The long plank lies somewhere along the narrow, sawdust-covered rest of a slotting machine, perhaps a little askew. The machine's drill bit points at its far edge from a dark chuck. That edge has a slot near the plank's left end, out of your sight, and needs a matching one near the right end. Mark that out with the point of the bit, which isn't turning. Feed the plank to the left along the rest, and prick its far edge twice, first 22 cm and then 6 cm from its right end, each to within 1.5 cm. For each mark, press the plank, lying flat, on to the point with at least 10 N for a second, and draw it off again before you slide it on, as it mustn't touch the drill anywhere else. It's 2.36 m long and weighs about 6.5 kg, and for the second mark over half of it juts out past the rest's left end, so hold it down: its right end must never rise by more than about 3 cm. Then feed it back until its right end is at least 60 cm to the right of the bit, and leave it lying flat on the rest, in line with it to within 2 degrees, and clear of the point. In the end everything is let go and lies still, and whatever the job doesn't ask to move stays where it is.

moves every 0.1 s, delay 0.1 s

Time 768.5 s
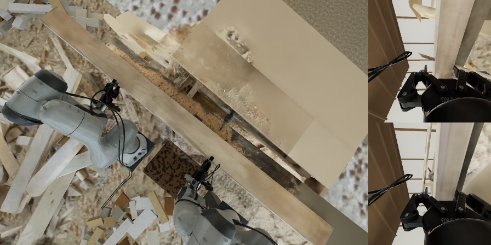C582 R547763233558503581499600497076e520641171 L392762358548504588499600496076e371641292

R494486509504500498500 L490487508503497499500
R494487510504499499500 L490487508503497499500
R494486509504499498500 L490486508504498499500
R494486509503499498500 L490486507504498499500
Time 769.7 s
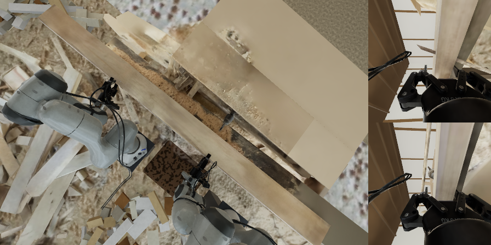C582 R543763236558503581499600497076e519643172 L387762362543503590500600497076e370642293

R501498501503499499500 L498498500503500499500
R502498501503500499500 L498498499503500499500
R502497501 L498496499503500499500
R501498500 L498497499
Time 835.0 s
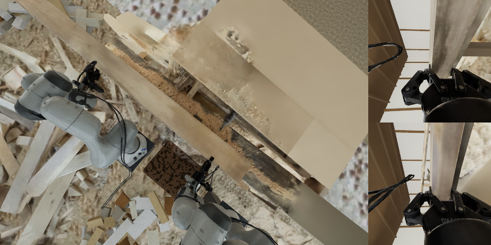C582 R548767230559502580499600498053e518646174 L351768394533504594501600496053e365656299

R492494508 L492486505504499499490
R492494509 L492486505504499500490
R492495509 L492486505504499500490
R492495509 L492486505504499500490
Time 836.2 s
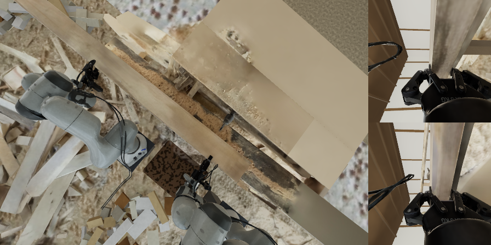C582 R546767232559503581499600498053e518646174 L348768396533504594501600496053e365657299

R492495508 L492486504504500499490
R493495508 L492486504504499499490
R493495508 L492486504505499499490
R492495508 L492486504505499499490
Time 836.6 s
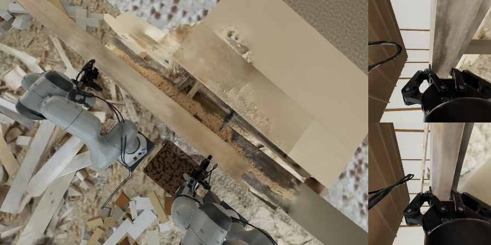C582 R545767233559503581499600498053e518646174 L348768397534504594501600495053e364657299

R492495509 L492486505505499499490
R492495509 L492486505504499500490
R492495509 L492486504504499500490
R492495508 L492486504504499500490
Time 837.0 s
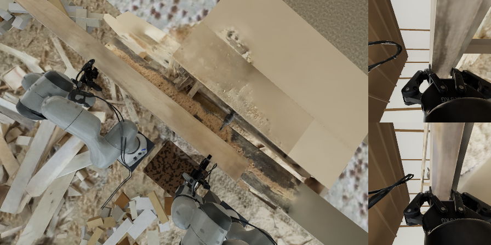C582 R544767233559503581499600498053e518646174 L347768397533504594501600496053e364658300

R492495508 L492486504504499499490
R492495509 L492486504504499499490
R492495509 L492486504504499499490
R492495509 L492486504505499499490
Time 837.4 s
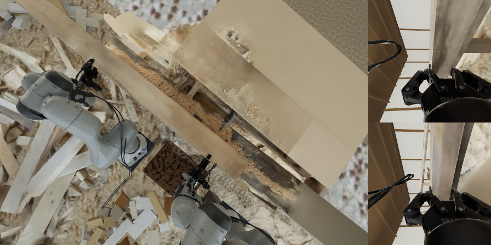C582 R544767234559503581499600498053e518646174 L346768398533504594500600495053e364658300

R497495506 L495486502505499499490
R500495503 L498486499505500499490
R501495503 L499486499504500500490
R501497502 L499489499504500500490
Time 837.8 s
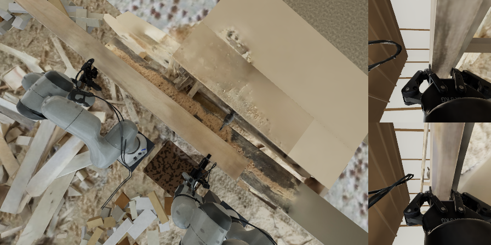C582 R544767234558502581499600498053e518647174 L346768398533504594501600496053e364658300

R501499501 L499492499504500500490
R501500501 L500495498504500500490
R502501501 L500498498504500499490
R502500501 L500500498504500499490
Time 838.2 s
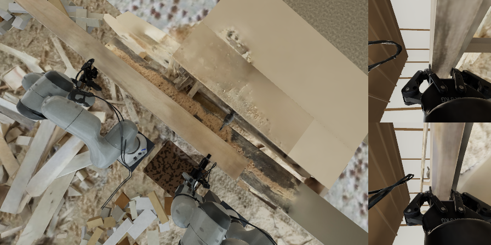C582 R544768234558502581499600498053e518647174 L346768398533503594501600496053e364658300

R502499501 L500499498504500500490
R502499501 L500500498
R502499501 L500500498
R502499501 L500500498
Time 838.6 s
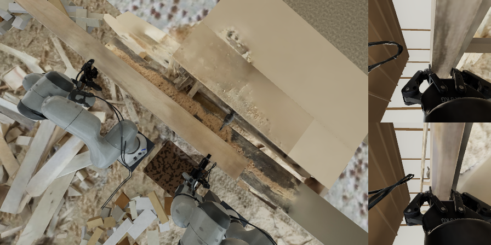C582 R544768234558502581499600498053e517648175 L346768398533502594501600498053e364659300

R502499501 L500500498
R502499500 L500500498
L500500498
L500500498
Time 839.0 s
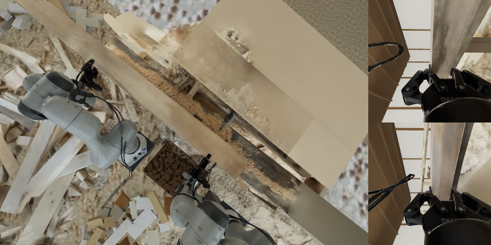C582 R544768235558501582500600499053e517648175 L346768398533500594501600499053e363660300

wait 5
R500497499 L500497499
R500495499 L500494499
R498494499 L500491500
R497493500 L499489501
R495495501 L498488502
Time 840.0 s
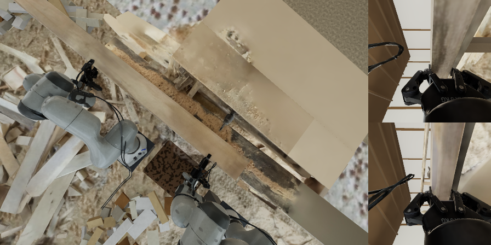C582 R544767235558501581500600499053e517648174 L346768398533500594501600499053e363660300

R494496502 L497487502
R494497502 L496487503
R493498503 L496487503
R493498504 L495487503
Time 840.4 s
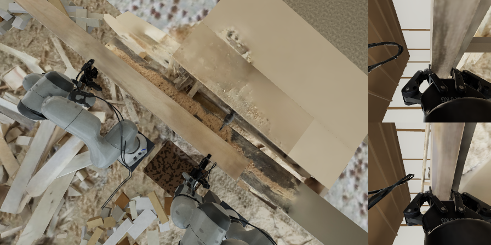C582 R544767235559501581500600499053e517647174 L346768398533501594500600499053e363659300

R492498504 L495487504
R491498505 L494487505
R491498505 L493487505
R490498506 L492487506
R489498507 L492487506
R489499507 L491487507
R488499508 L491487507
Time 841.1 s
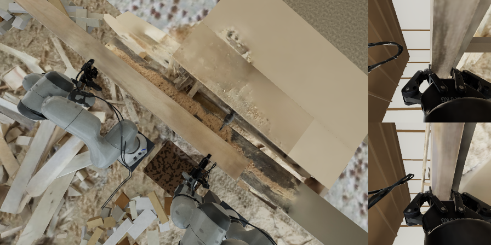C582 R544766235559501580500600499053e517647174 L346768398534501594500600498053e363660300

R488499508 L491487507
R488498508 L490487507
R488498508 L491487507
R488498508 L491487507
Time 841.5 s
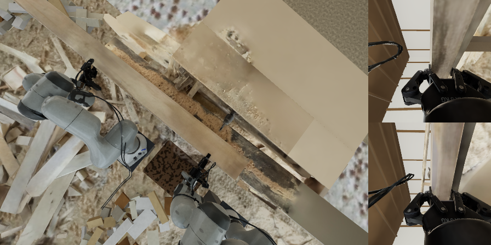C582 R543767235560501580500600499053e517647174 L345768399534502594500600498053e363660300

R488498508 L491487507
R488498508 L491487508
R488498508 L491487508
R488499508 L491487508
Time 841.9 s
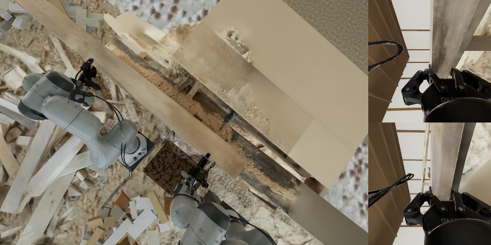C582 R542767236560501580500600499053e517647174 L344768399534502594500600498053e363660300

R489499508 L491487508
R489499508 L491487508
R488498508 L491487508
R488498508 L490487508
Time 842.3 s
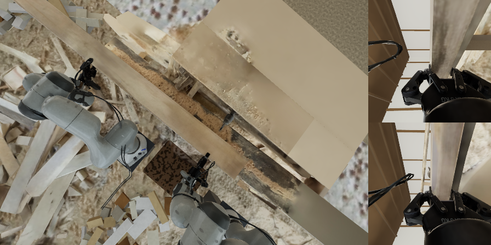C582 R542767237560501580500600499053e517647174 L344768400534502594500600498053e363661300

R488498508 L490487508
R488498508 L491487508
R489498508 L491487508
R489498508 L491487508
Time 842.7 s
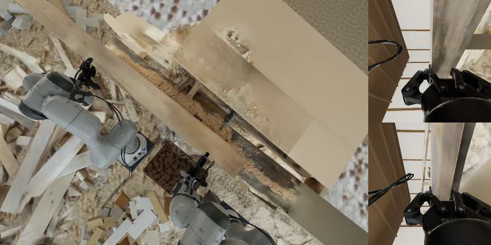C582 R541767237560501580500600499053e517648174 L343768400534502594500600498053e363661300

R488499508 L491487508
R488499508 L490487508
R488499509 L490487508
R488498509 L491487508
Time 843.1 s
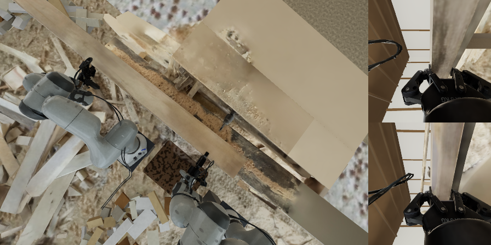C582 R540767238560501580500600499053e517648174 L342768401534502594500600498053e363661300

R489498508 L491487508
R488498508 L491487508
R488498508 L491487508
R488499508 L490487508
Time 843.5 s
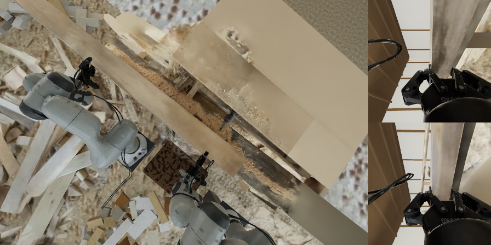C582 R540767239560501580500600499053e517648174 L341768402534502594500600498053e363662301

R488499508 L491487508
R488499508 L491487508
R488498508 L491487508
R488498508 L491487508
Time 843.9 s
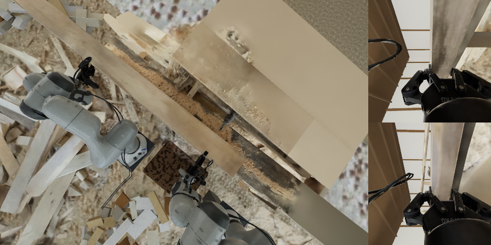C582 R539767239560501580500600499053e517648174 L341768402534502594499600498053e363662301

R488498508 L491487508
R488498509 L491487508
R488499509 L490487509
R488499509 L491487508
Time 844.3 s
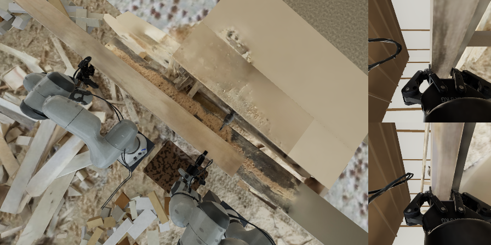C582 R538767240560501580500600499053e517648175 L340768403534502594499600498053e363663301

R488499508 L491487508
R488499508 L491487508
R492498506 L494487506
R496498503 L496487504
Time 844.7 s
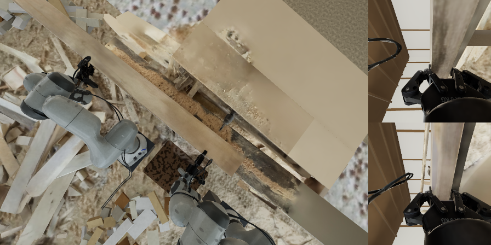C582 R538767240560501580500600499053e517648175 L339768403534502594499600498053e363663301

R496498503 L497487503
R496500502 L497490503
R497502501 L498493503
R497503501 L498495503
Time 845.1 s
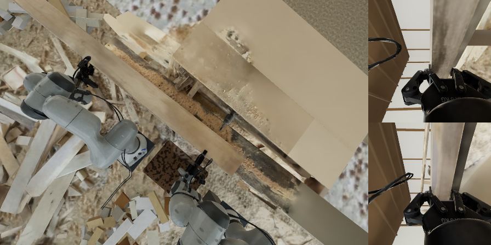C582 R538767241559500581500600499053e517649175 L339768403534502594499600498053e363663301

R497504501 L498498502
R497503501 L499500502
R497502501 L499500502
R497501501 L499500502
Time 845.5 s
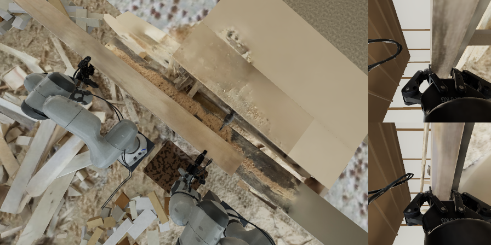C582 R538768241559500581500600500053e517649175 L339768403534500594500600500053e362664301

R497500501 L499500502
R497500501 L499500502
R497500501 L499500502
R497500501 L499500502
R497500501 L499500502
R497500501 L499500502
R497500501 L499500502
R497500501 L499500502
R497500501 L499500502
R498500501 L499500502
R498500501 L499500502
R499500501499499501514 L499500502499499499523
R500500500498499501507 L499500502499499499523
R500502500495498503514 L499500502499499499523
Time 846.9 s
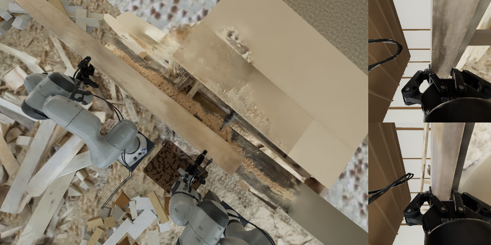C582 R537767241557501582500600499059e518648175 L339768403532500595501600500060e362664301

R503506498493499505508 L501500501500501500515
R505507497492498506510 L508499491500501500506
R503507496491497506500 L516499481
R502505495490497506500 L525497474
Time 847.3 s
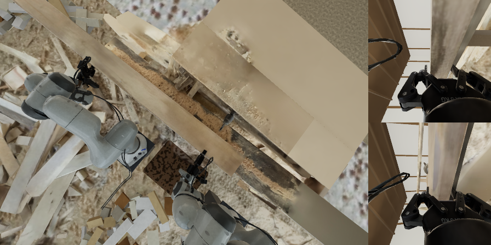C582 R536769241553513584493599489072e522642174 L342769401533500595502600500075e363663300

R503503495491498505500 L529496475
R503503496492499505500 L530497479
R502504495492498505500 L529498479
R502504495491498505500 L528497478
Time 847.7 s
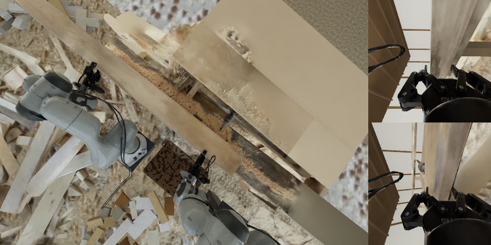C582 R536769240548526584488597477072e529634172 L353768391533500594502600500075e364657298

R503503495491498505500 L528496477
R503503495490498505500 L529496477
R502503494490498505500 L529497478
R503502495491498505500 L528497478
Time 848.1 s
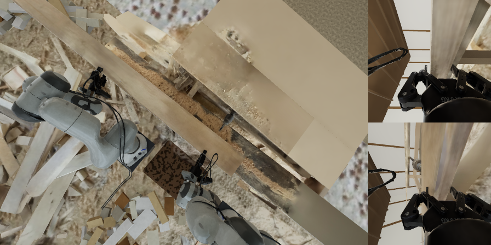C582 R535769238542539582483592465072e536628169 L365768382533500594502600500075e365653297

R502502495491498505500 L528497478
R503504495490498505500 L529497478
R502502495490498504500 L529497478
R503502495491498504500 L529497478500504501500
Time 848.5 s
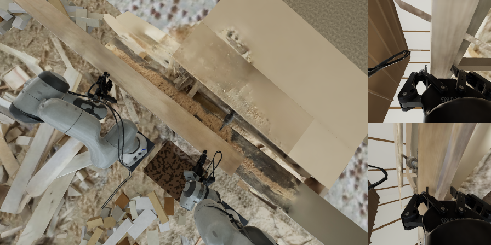C582 R535768238535551578480586453072e543622165 L376768373533500595502600500075e366650295

R502502494491498504500 L529496477500507501500
R502502495491498504500 L527496477500508500500
R503500496492499504493 L528497477500509500500
R503500496492499504493 L530498477500510500500
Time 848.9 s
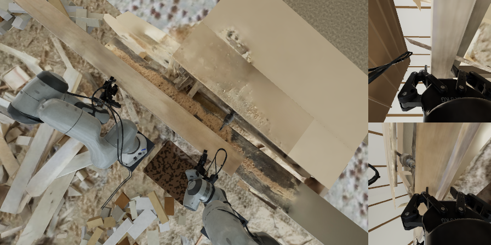C582 R535767237529561574479579443070e549618162 L388768364543500590501600499075e366649295

R502500495492499504495 L529498478500511500500
R502499497493499503493 L529497477500510500500
R502499497495500502493 L528497476500510500500
R502500497496500502493 L528497477501510500500
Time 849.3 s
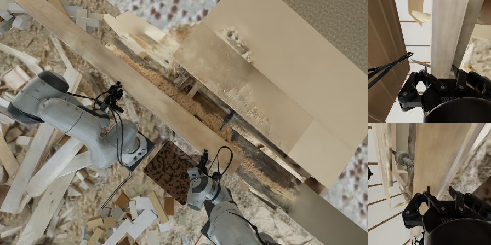C582 R535766236525567569478574436057e553616160 L400768355555500583501600499075e367648295

R502499497496501502493 L529497481501509501500
R503498498496501502493 L530498484500507500500
R502500498497501501495 L520499490499504500500
R503502499 L506499496
